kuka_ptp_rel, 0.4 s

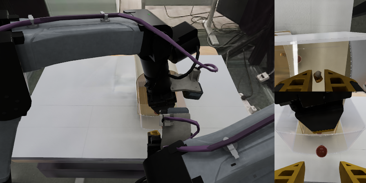R joints 105 70 37 -80 60 116, 112 -129 151, 89 3 -45, 4 -100 1, 39. L joints -61 120 110 -68 6 26, 203 -132 137, -1 -22 -98, -100 -4 2, 10. Camera -124 -69 559, 67 2 -74, 1 -100 -1

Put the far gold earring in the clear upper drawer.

R: GRIP(39.6)
L: PTP_REL {A1 0.03, A2 0.18, A3 0.18, A4 -0.20, A5 0.15, A6 -0.11}
L: GRIP(21.3)
